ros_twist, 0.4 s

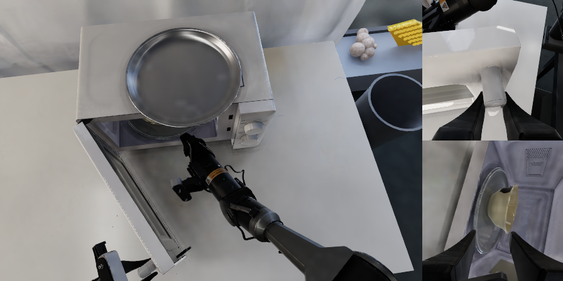R 426 5 123, 80 43 -42, 37 20 91, 43. L 149 101 193, 27 -70 -67, -93 -36 0, 21. Camera 197 -30 781, 34 -4 -94, -11 -99 0

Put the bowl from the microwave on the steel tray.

right_twist: {linear: {x: 0.007, y: 0.008, z: -0.002}, angular: {x: 0.01, y: -0.03, z: 0.00}}
right_gripper: {position: 0.044}
left_twist: {linear: {x: 0.003, y: 0.004, z: -0.005}, angular: {x: 0.02, y: 0.00, z: 0.01}}
left_gripper: {position: 0.000}
